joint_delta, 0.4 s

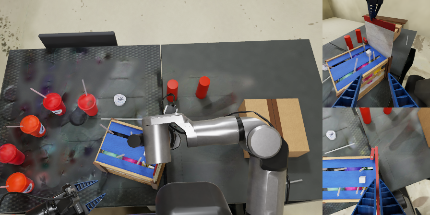R joints -118 -36 76 -101 -95 93 23, 345 14 346, 29 -9 -95, -33 -94 -1, 5. L joints 91 74 47 -133 -1 -51 40, 184 248 318, 50 -79 -34, -84 -54 0, 49. Camera 67 30 1308, 38 -1 -92, -3 -100 -1

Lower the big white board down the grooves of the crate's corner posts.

R514502508485525489517495 L500500500500500500500501
